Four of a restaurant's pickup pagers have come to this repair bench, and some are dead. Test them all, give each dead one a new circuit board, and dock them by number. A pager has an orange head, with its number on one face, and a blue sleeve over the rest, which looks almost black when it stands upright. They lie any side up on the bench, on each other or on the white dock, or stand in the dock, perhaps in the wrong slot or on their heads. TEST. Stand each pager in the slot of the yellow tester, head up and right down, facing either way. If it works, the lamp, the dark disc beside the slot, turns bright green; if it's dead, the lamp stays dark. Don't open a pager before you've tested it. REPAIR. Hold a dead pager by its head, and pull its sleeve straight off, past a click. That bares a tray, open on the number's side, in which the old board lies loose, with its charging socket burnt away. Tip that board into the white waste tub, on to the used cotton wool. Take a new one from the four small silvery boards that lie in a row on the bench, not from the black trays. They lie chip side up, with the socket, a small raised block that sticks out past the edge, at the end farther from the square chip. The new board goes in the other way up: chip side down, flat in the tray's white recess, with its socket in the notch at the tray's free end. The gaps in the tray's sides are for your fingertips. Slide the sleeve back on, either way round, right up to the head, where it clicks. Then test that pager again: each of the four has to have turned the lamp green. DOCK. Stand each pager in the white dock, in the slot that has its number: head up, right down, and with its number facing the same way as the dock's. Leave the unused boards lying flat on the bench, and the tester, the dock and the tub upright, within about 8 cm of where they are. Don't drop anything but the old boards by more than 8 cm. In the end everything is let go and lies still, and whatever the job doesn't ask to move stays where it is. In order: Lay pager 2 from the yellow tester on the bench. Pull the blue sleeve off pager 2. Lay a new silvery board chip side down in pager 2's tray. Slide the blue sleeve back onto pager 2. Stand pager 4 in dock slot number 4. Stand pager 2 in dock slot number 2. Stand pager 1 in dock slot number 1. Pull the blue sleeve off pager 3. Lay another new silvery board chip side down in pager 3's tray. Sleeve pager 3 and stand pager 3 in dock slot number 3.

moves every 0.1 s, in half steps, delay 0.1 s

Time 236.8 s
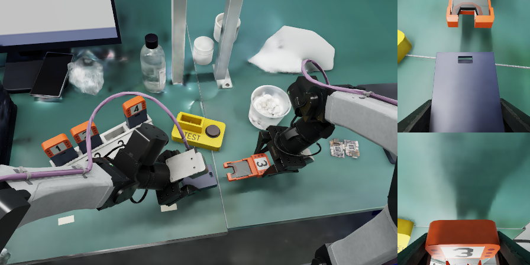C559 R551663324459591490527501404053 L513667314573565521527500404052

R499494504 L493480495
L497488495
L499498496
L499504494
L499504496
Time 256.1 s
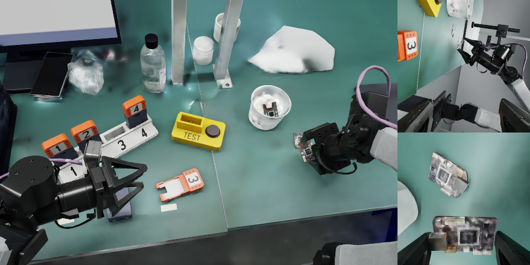C559 R580664336479588543544548424055 L486638305590520540514402517056

R346394487606394498500 L522430478534576470500
R346388485611394496500 L520430500528556479500
R348382484615394497500 L518440512523536488500
R351378478620396498500 L510454502518520493500
R355374473624400499500 L507468497515510495500
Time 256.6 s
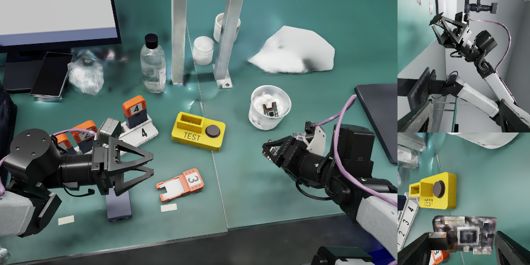C559 R553653328445558560571570497055 L490629308599502513502400504056

R364374468624406503500 L502484490509508498500
R371374464623412507500 L500488490509508498500
R383382462616418512500 L500488490509508498500
R390390457610424512500 L500488490509508498500
R399396451609426516500 L500488490509508498500
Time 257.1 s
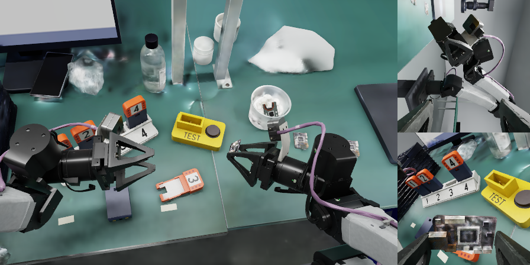C559 R530642322415527545552552568055 L491628309599501512501400502056

R403396443610428519500 L500488490509506498500
R398404438606426522500 L501488492507506497500
R392412435600424523500 L501490496507504497500
R386420446575432522500 L500492498
R386430454553440520500
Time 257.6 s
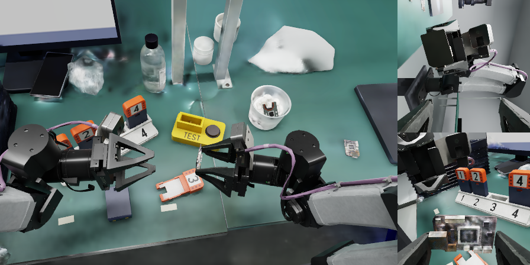C559 R510638314401509512513517598055 L491627307600500509500400499056

R415438464534458516500
R442446475522472514500
R473456483516484511500
R484462487513488508500
R490468488511490508500
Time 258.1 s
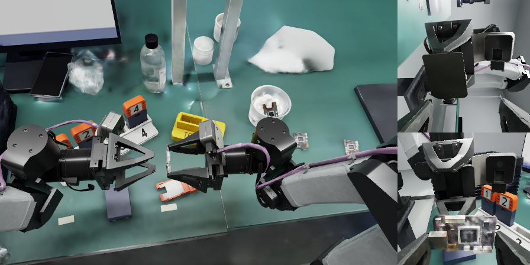C559 R497632310400504493493504600055 L491626307600499509500400498056

R490470488511490508500
R490470488511490508500
R490470488511490508500
R492472488511492508500
R498478491509496506500
